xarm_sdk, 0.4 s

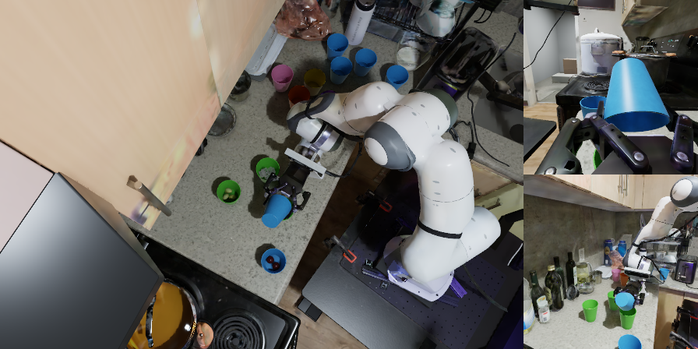R 408 154 139, -16 99 1, 99 16 3, 78. Camera 285 389 1424, 17 -22 -96, -79 -61 0
arm.set_servo_cartesian([408.5, 154.3, 139.2, 62.8, -88.3, -143.9])
arm.set_gripper_position(754)

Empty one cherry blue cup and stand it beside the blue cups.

arm.set_servo_cartesian([399.1, 152.0, 138.3, -46.3, -89.2, -33.4])
arm.set_gripper_position(369)
